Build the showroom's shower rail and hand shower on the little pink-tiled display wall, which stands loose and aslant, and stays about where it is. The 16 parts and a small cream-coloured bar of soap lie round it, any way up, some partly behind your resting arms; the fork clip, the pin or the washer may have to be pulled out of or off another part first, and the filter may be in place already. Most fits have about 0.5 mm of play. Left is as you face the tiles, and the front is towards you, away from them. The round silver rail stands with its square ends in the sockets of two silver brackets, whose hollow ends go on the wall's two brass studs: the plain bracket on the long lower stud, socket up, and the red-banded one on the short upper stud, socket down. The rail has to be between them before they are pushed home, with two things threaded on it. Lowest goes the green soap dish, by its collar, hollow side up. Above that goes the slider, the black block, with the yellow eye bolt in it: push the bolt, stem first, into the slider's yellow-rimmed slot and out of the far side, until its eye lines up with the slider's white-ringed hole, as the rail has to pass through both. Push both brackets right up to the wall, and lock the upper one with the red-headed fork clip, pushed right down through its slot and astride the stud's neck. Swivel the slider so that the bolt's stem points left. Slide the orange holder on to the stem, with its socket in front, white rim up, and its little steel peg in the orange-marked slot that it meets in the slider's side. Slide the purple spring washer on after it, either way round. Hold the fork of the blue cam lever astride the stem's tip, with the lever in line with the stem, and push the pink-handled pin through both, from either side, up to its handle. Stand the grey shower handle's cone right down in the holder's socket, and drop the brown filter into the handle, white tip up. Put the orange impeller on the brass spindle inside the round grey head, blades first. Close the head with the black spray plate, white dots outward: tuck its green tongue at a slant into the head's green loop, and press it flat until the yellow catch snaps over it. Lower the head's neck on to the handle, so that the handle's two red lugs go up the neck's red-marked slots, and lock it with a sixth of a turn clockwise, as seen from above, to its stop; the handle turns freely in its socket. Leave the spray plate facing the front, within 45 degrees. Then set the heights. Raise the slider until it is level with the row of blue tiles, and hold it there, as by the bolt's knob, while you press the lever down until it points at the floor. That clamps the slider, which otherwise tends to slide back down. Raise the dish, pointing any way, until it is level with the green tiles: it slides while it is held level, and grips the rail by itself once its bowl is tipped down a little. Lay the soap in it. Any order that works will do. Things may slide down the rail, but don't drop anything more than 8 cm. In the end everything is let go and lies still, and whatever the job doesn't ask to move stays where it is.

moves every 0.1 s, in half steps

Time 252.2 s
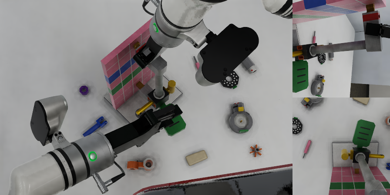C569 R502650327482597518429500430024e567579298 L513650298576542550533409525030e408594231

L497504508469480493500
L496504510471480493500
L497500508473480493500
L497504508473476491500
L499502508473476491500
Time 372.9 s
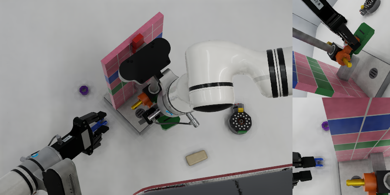C569 R505687313482596521577501563031e570587295 L477691309558547567509577437030e417606228

R502500502500500500510
hold
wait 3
R501488496 L497500506505504509500
R503478494 L494498509507506519500
R503470494 L492496511506506523500
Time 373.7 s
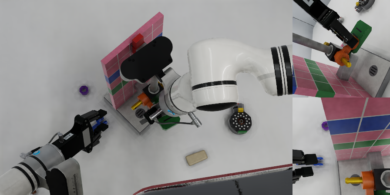C569 R506684313482596521578501563037e571586296 L477691310555550567501580440030e417606228

R505468495 L488498512506506525500
R505470495 L484502513507508530500
R503478496 L488500508504506523500
R500488500 L488500508504506525500
R498496500 L487500514507510532500
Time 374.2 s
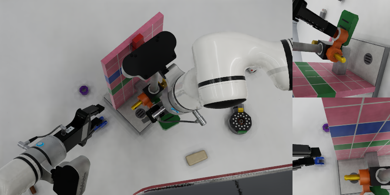C569 R507679312482596521578501563037e573583297 L474691313546559566477580445030e415605226

L487498516507512534500
L487498514504512535500
L489498516504514535500
L491496519504514535500
L491496519504516535500
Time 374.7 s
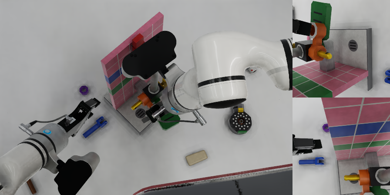C569 R507679312482596521578501563037e573583297 L470691317533569564447570453030e416605228

L491496519503516533500
L489496518503518533500
L489494518502518535500
L489494518500518535500
L491494519499518532500
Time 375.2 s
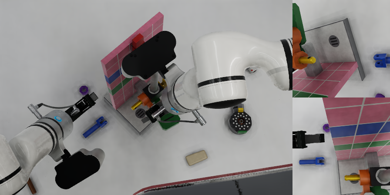C569 R507679312482596521577501563037e573583297 L467691321521577560422550463030e416602238

L493496515501512520500
L494496513499512518500
L490498511498514524500
L489494516500512522500
L492496511499512518500
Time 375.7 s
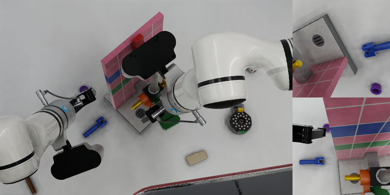C569 R507679312482596521577501563037e573583297 L465690324513581558410534472030e418598247

L494498509497512518500
L492498513497510518500
L492496511497508516500
L496498510498508514500
L499498508498508512500
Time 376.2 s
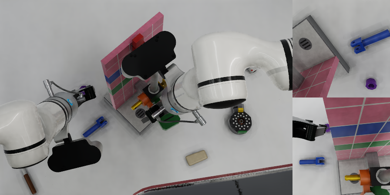C569 R507679312482596521577501563037e573583297 L464690326506584555405521479030e420595255

L497498506498508510500
L497498506498508510500
L495500505498506510500
L495498507498506510500
L499500504497504506500
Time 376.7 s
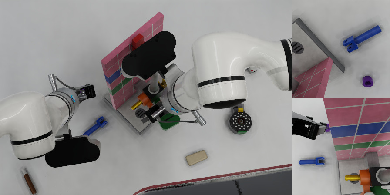C569 R507679312482596521577501563037e573583297 L463690327502585553402513484030e422592259

L499498504499504506500
L497500504499506508500
L497500504497506508500
L497498506497504508500
L499498506499506508500e508504503
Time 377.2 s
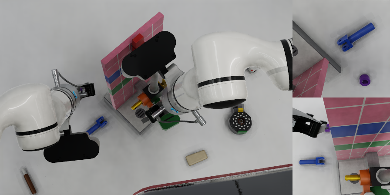C569 R507679312482596521577501563037e573583297 L462690329499586551401506488030e424591262

L499500504499506508500e508506501
L498502502497504506500
L497500504497504508500
L499498504499504506500
hold
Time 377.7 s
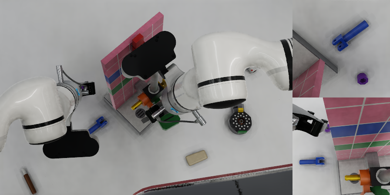C569 R507679312482596521577501563037e573583297 L461690329496587550400501491030e426591263

hold
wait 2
L500512502500498500500
L500524502
L502530500500496500500
L502532500500494500500
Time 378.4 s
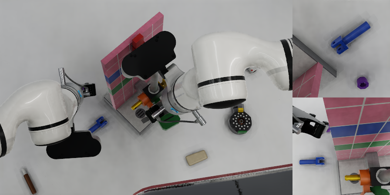C569 R507679312482596521577501563037e573583297 L461694330494586550401500489030e429594263

L504530501
L504524501498496500500
L502520502
L503520505e514520490
L501520506500498498500e512522488
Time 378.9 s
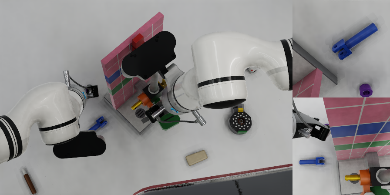C569 R507679312482596521577501563037e573583297 L461700331493587550401500487030e433598262

L500520502
L500516502500496500500
L501514504
L503512505
L503510507
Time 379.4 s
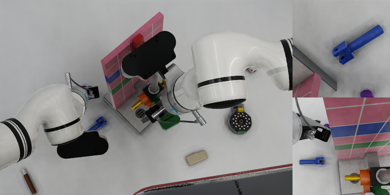C569 R507679312482596521577501563037e573583297 L461703332492587549401500485030e436600262

L501510504
L501508504
L501508504
L501508504
L502506502
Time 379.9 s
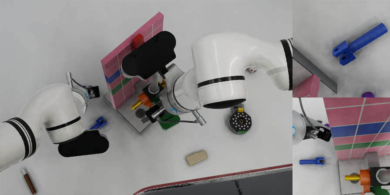C569 R507679312482596521577501563037e573583297 L461705333492587550401500485030e438601262

L502504502
L502504502
L502506502
L500506502
L502504502
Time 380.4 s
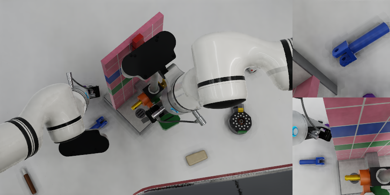C569 R507679312482596521577501563037e573583297 L461707334492587549401500485030e439602262

L501504504
L501504504
L500504502
L500504502
L502506502
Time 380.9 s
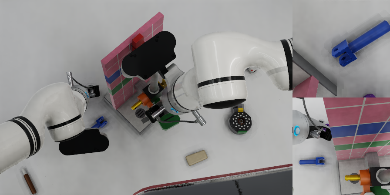C569 R507679312482596521577501563037e573583297 L461708334492587549401500485030e440602262

L502506502
L502504502
hold
hold
hold
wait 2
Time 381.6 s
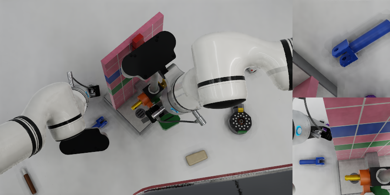C569 R507679312482596521577501563037e573583297 L461708335492587549401500485030e441602262

L500500500500500500469
L500500500500500500469
L500500500500500500479
L500500500500500500479
L500500500500500500479
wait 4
R501500496495502503500 L500488500
R502500490491506507500 L500476500
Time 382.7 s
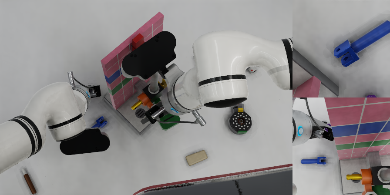C569 R507679311480596519578503563037e573583297 L462707334493587549401500485022e440602262

R506502491488508508500 L496470501
R505502495491506507500 L493476503
R505502493488508508500 L496476501503496496490
R504502488486510510500 L498472500505492493490
R507502493487510508500 L494476499503492494490
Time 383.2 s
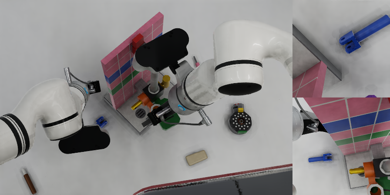C569 R507680308474596511581515557037e579585296 L462701334494586551402504483022e435600262

R506502491484510510500 L495478495506486487490
R506502489482512511500 L501474492512480478490
R507504493489508506500 L495486491508488487490
R505504493487508506500 L494488489506486487490
R504502487482510511500 L502480486510480477490
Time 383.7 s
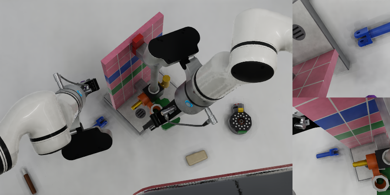C569 R507680304467594499582529549037e584586295 L464696333500582557407521470022e429602255

R507502495487510506500 L500488488507486485490
R509504495487510506500 L496490485507486485490
R504502488482510509500 L503482484510482477490
R507504493485510506500 L501492484505488483490
R505504493485510504500 L499494484505488483490
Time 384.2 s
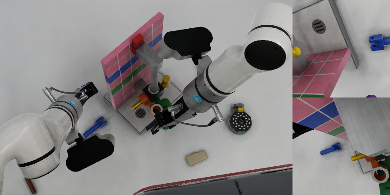C569 R508680302461592490584540538037e589589293 L465693329506578562416538461022e424606245

R504502487481510507500 L505486483508482477490
R506504489485508506500 L501492482505488485490
R506504489485508504500 L503494480505488483490
R503504484481508507500 L510488479506484475490
R504504488485508506500 L505496481503488480490
